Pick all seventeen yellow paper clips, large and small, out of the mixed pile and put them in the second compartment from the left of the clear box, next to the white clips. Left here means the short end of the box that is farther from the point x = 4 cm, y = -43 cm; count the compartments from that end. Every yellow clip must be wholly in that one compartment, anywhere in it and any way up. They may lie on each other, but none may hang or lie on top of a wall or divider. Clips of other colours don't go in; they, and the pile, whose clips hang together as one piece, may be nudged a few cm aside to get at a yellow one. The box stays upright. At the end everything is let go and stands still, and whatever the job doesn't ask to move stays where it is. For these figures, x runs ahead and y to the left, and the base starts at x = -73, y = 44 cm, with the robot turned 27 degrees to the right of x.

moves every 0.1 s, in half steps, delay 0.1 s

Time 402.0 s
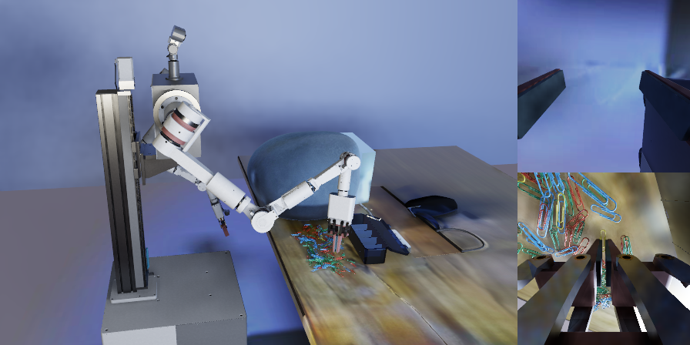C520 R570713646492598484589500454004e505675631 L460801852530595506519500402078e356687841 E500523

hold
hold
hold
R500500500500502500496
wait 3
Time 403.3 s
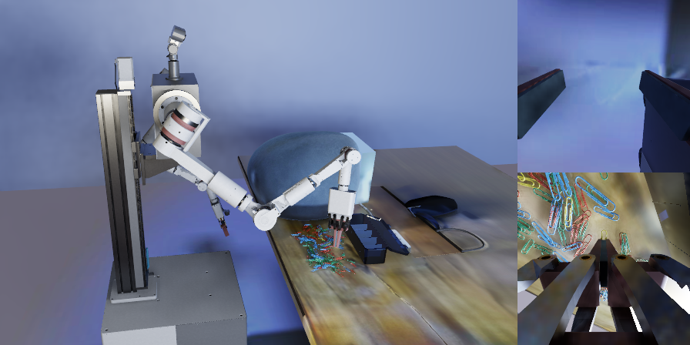C520 R570709646492598484588500453000e508672632 L460801852530595506519500402078e356687841 E500523

hold
R523470520505502497500
R547440543507504495500
R555430553509506494500
R557428555509506494500
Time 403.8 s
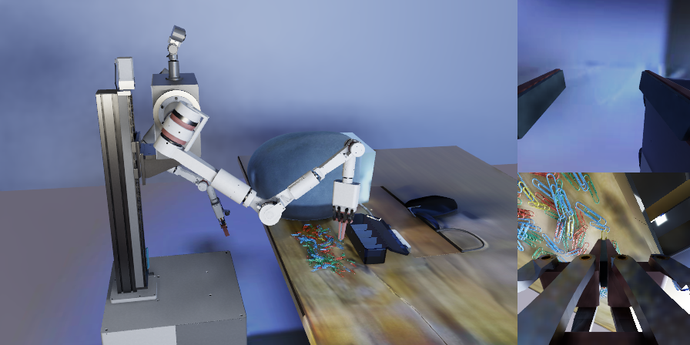C520 R576701651494599488587499451000e513667635 L460801852530595506518500402078e357687841 E500523

R559436557509506496500
R560442560509506496500
R534466535505502497500
R508490510
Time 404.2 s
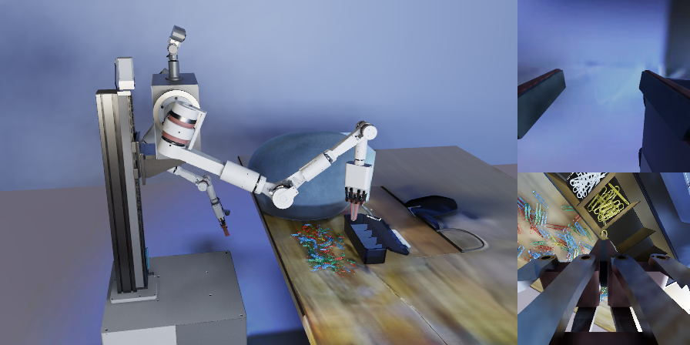C520 R587689663497600494585500447000e521657644 L460801852530595506518500402078e357687841 E500523

hold
hold
hold
R507506507502502498500
R514514515
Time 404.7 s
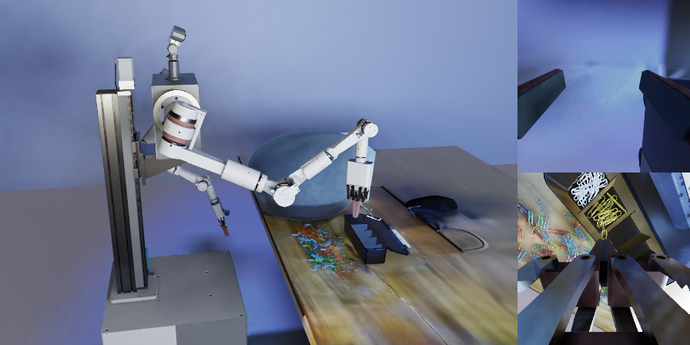C520 R588688664497600495585499447000e522655645 L460801852530595506518500402078e356687841 E500523

R513516517
R513514517502502498500
R515514517
R515514517504502499500
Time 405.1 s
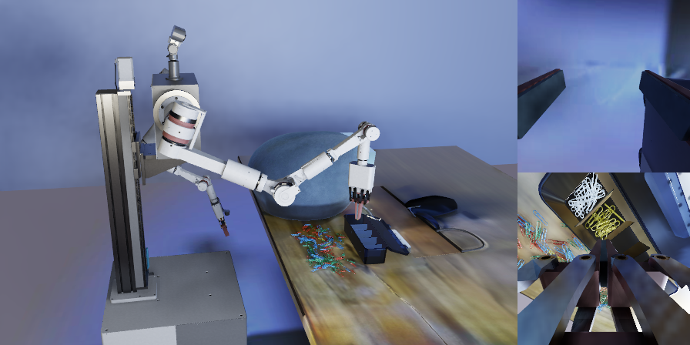C520 R592692667498600496584499446000e522655647 L460801852530595506518500402078e356687841 E500523

R513516519
R508510512e498500520
R505514505e495504517
R504522509
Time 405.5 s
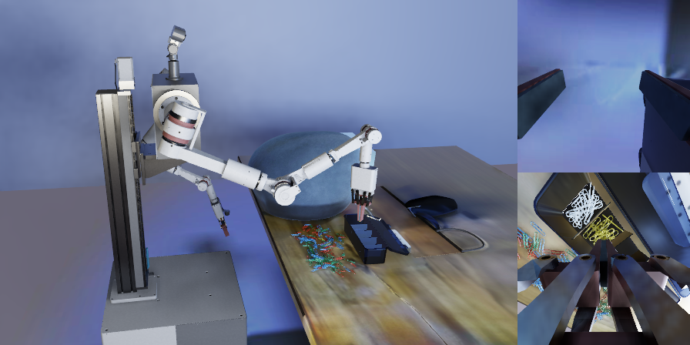C520 R594694670499600498583500445000e522655649 L460801852530595506518500402078e356687841 E500523

R503526507
R503526505502502500500
R503526505
R505526505
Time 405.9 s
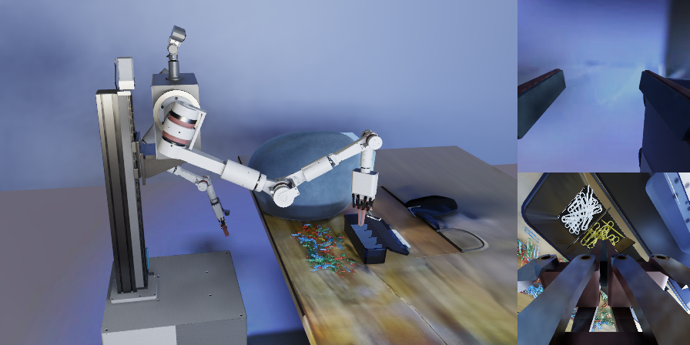C520 R595700671499600499583500445000e521657651 L460801852530595506518500402078e356687841 E500523

R503518505
R500518502
R498524500
R498522500e488514510
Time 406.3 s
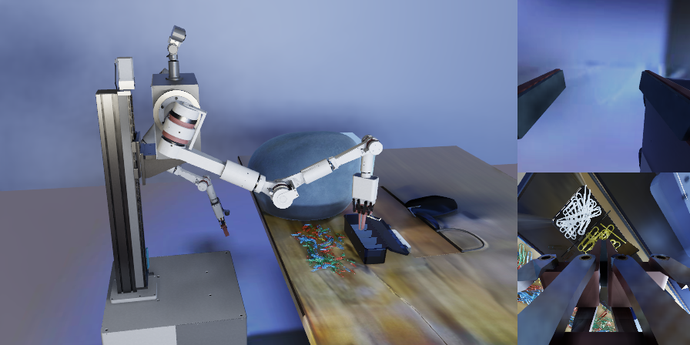C520 R596705672499600499583500445000e520658651 L460801852530595506518500402078e356687841 E500523

R500510502500500500514e492508511
R499500506502500498513
R500454500500500500505
R498412500
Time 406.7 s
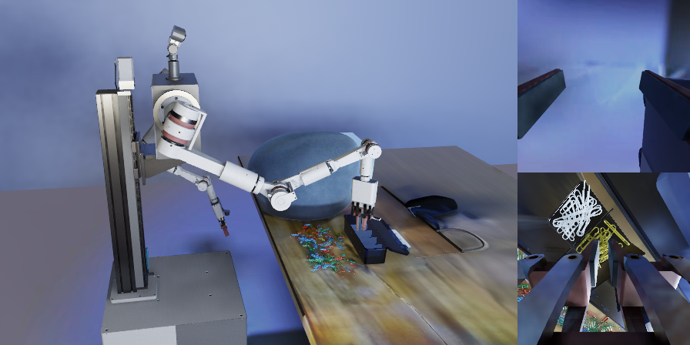C520 R595706672499600499583501444011e519659652 L460801852530595506518500402078e356687841 E500523

R493438495
R481482491
R476498487498502502500
R476498487
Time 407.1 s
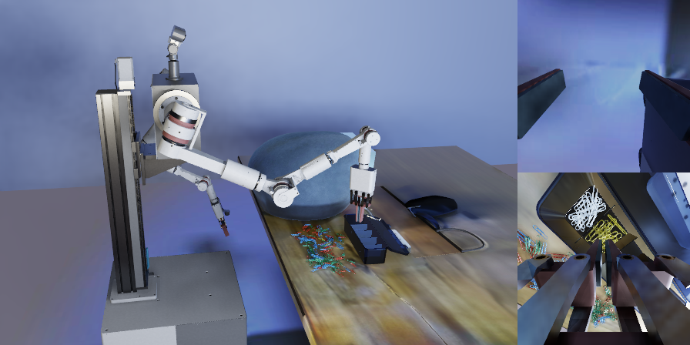C520 R593696671499600499583500444004e521657652 L460801852530595506518500402078e356687841 E500523

R476498489498502500500
R476498489e487516504
R476498487500502502500e489514504
R485498495
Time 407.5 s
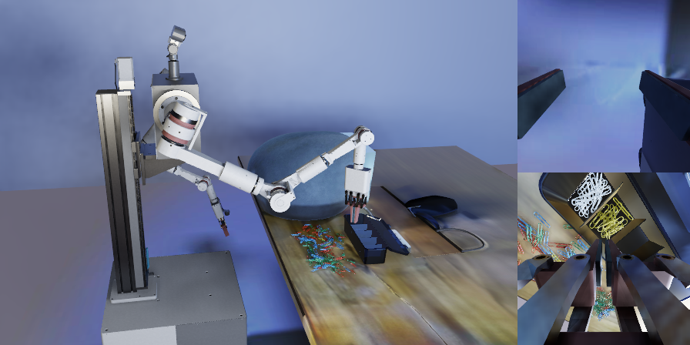C520 R588695668499600497582499443004e519660651 L460801852530595506519500402078e356687841 E500523

R485502493498502502500
R477504490
R476506489
R476506489498502502500
